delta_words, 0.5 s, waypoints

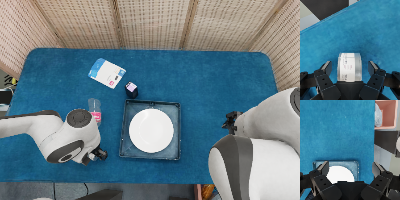R 238 574 92, 0 100 1, -8 1 -100, 85. L -247 844 83, -11 97 -22, -88 0 47, 72. Camera 875, 0 93 37, 100 0 0

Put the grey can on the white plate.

L right 1 away 1 close 57
